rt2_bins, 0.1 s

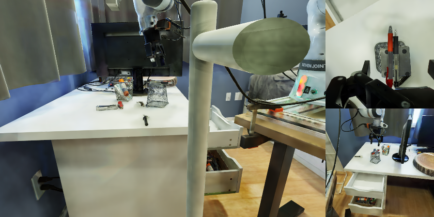R 463 402 190, -21 -16 -96, -62 79 0, 88. Camera -286 789 250, 84 -45 -31, -48 -88 0

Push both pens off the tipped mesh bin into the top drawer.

0 128 128 124 127 127 128 115
